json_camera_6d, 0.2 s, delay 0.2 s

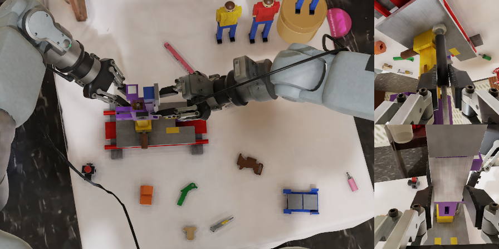R -62 -38 1200, -85 16 50, -5 -97 23, 34. L -113 -44 1288, 63 48 62, 44 -87 23, 13. Camera 1359, 0 -24 -97
{"right": {"position": [-0.062, -0.038, 1.200], "rotation": [-0.523, -0.177, -0.834, -0.045, -0.971, 0.234], "gripper": 0.034}, "left": {"position": [-0.113, -0.044, 1.288], "rotation": [-0.643, -0.131, 0.755, 0.443, -0.868, 0.227], "gripper": 0.013}}

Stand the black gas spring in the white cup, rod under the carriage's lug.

{"right": {"position": [-0.062, -0.035, 1.210], "rotation": [-0.525, -0.177, -0.833, -0.044, -0.971, 0.234], "gripper": 0.000}, "left": {"position": [-0.113, -0.043, 1.288], "rotation": [-0.643, -0.132, 0.755, 0.444, -0.867, 0.226], "gripper": 0.000}}
